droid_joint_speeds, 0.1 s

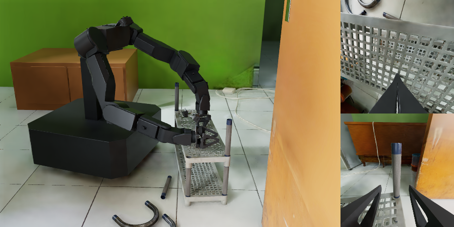R joints -31 16 5 -46 -11 24 -12, 649 -263 341, 95 30 -2, 30 -95 0, 60. L joints 65 0 -91 45 -29 -55 19, 521 -41 263, 5 -31 -95, -56 78 -28, 0. Camera 946 -1666 972, -32 88 -34, 94 34 0

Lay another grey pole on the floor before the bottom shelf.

[-0.06, -0.02, 0.00, 0.08, 0.02, 0.01, -0.01, 0.38, 0.00, 0.00, 0.00, 0.00, 0.00, 0.00, 0.00, 1.00]
